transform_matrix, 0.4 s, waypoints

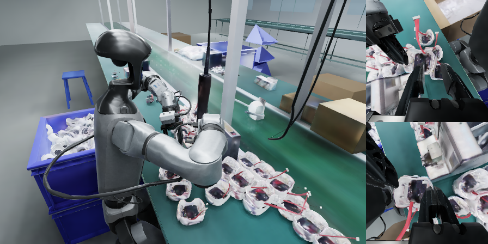R 219 -64 131, 8 57 -82, 91 -38 -17, 3. L 151 -20 155, -11 -69 -71, -92 35 -20, 31. Camera -50 -572 583, 34 80 -50, 92 -39 0
right matrix: 0.404 0.911 0.083 0.219 0.730 -0.376 0.571 -0.064 0.551 -0.170 -0.817 0.131; gripper: 0.003
left matrix: -0.388 -0.915 -0.109 0.151 -0.631 0.350 -0.692 -0.020 0.672 -0.200 -0.713 0.155; gripper: 0.031

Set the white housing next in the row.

right matrix: 0.302 0.953 0.040 0.197 0.748 -0.263 0.609 -0.215 0.591 -0.154 -0.792 0.105; gripper: 0.000
left matrix: -0.072 -0.997 -0.010 0.176 -0.840 0.066 -0.539 0.131 0.538 -0.031 -0.842 0.164; gripper: 0.032
